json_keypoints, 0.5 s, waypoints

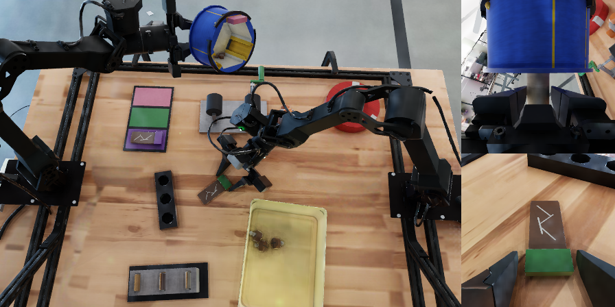R 26 23 11, -52 63 -58, 77 64 0, 49. L 319 86 226, 34 -91 -22, -54 0 -84, 30. Camera -232 -10 863, 37 3 -93, 4 -100 -1
{"right": {"points": [88.6, -53.1, 80.2, -0.2, 0.7, 11.0, 52.7, 44.5, 11.2]}, "left": {"points": [278.2, 195.8, 252.5, 305.1, 86.1, 205.0, 332.2, 86.0, 246.9]}}

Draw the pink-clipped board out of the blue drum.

{"right": {"points": [101.5, -67.1, 142.5, 26.2, -15.1, 57.4, 79.1, 29.8, 66.8]}, "left": {"points": [278.2, 195.9, 252.5, 313.2, 86.1, 217.6, 324.1, 86.0, 234.4]}}
